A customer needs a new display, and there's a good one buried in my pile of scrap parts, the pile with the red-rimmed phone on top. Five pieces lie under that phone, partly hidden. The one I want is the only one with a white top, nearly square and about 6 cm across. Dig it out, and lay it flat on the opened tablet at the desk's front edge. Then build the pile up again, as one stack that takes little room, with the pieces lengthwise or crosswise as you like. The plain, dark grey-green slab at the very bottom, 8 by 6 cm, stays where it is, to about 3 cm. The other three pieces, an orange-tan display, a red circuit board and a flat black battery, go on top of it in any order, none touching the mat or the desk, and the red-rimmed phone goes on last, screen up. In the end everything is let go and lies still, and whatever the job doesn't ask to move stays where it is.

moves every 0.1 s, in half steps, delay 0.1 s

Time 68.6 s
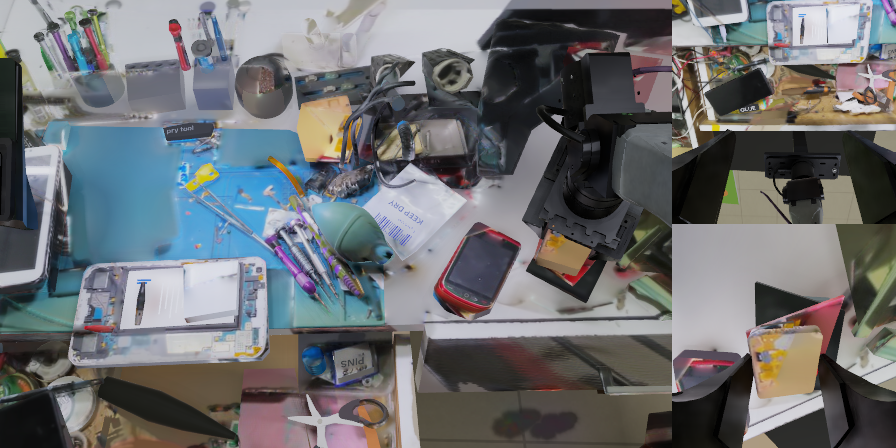C557 R562671354521591536586501449052 L434601318500588547600499501087

R518498500500510496490
R516500498500510496490
R516498498500508496490
R510498499500506496490
R506498499
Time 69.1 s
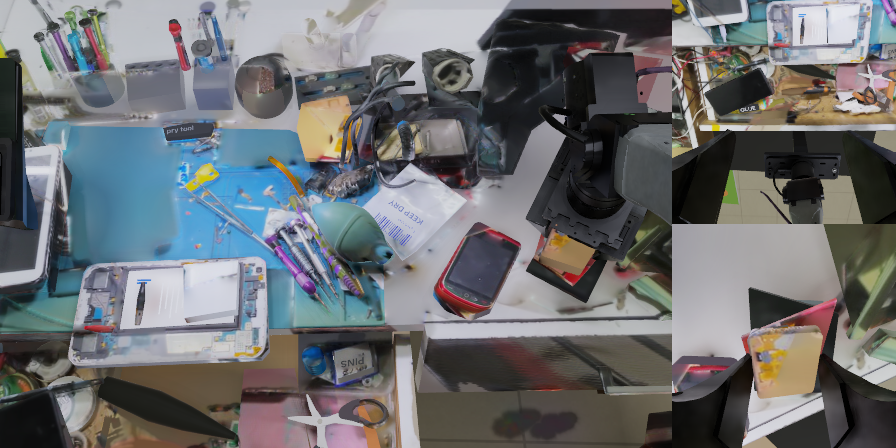C557 R564671355523590536584500446052 L434601318500588547600499501087

hold
hold
hold
hold
R498500500500498500517
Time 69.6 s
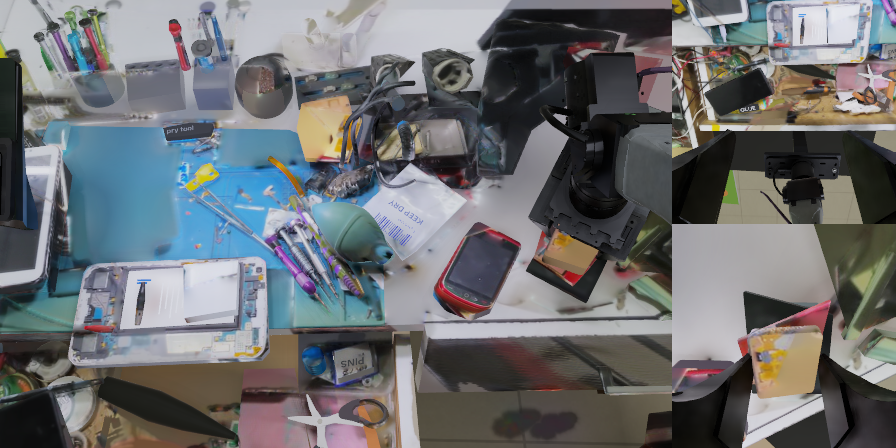C557 R565671355525590536583500445052 L434601318500588547600499501087

R498500500500498500517
R498500500500498500514
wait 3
R500480500
R500460500
R478434497
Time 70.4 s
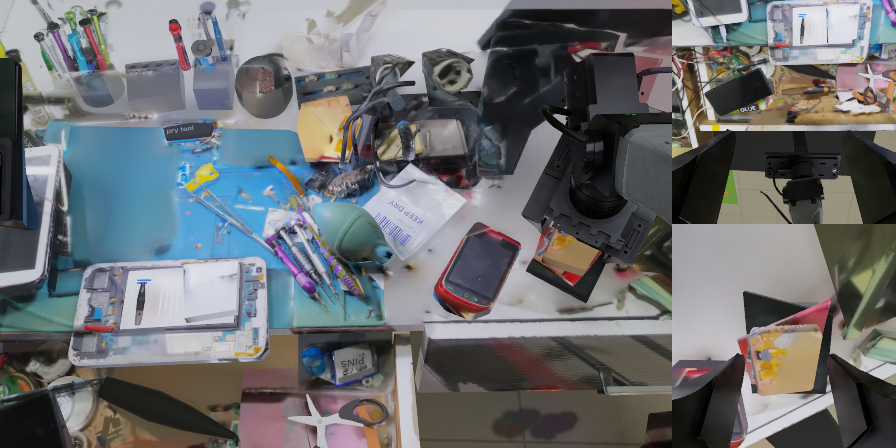C557 R565671354525590536583499445068 L434601318500588547600499501087

R456410497502496500500
R432414496504494500509
R411430489504494500509
R407452483504496500506
R414464482502498500506
